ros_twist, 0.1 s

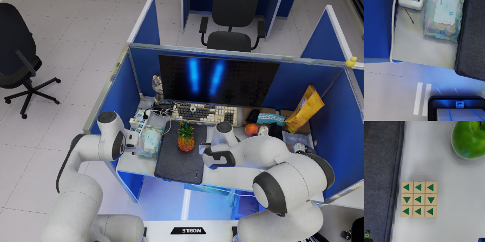R 396 -159 162, 1 0 -100, -3 -100 0, 78. L 328 300 340, -1 2 -100, -3 -100 -2, 78. Camera -140 17 1261, 57 1 -82, -1 -100 -2

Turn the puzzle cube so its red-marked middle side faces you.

right_twist: {linear: {x: 0.003, y: 0.006, z: -0.029}, angular: {x: 0.00, y: 0.00, z: 0.00}}
right_gripper: {position: 0.078}
left_twist: {linear: {x: 0.000, y: 0.000, z: 0.000}, angular: {x: 0.00, y: 0.00, z: 0.00}}
left_gripper: {position: 0.078}
